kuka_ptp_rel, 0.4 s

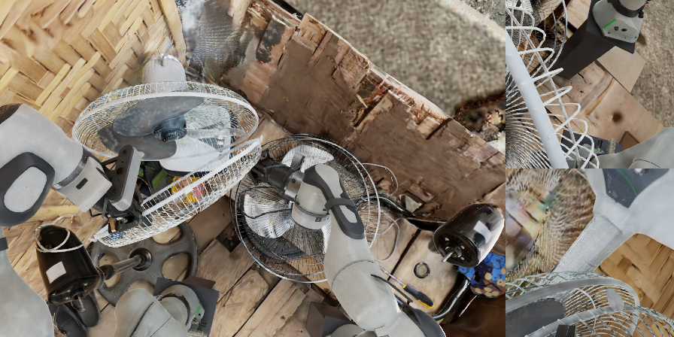R joints 35 18 0 -122 122 134 -5, 522 192 256, 26 92 -29, -78 3 -62, 0. L joints -35 -26 44 -91 -15 49 67, 287 340 618, -34 -51 -79, -86 -17 49, 3. Camera 330 120 1469, 14 3 -99, 22 -98 0

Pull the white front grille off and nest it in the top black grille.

R: PTP_REL {A1 -1.27, A2 -1.31, A3 -0.35, A4 -3.14, A5 -0.28, A6 -1.89, A7 -1.35}
R: GRIP(0.6)
L: PTP_REL {A1 0.14, A2 -0.51, A3 -1.40, A4 1.31, A5 -0.63, A6 -0.71, A7 -1.42}
L: GRIP(0.0)
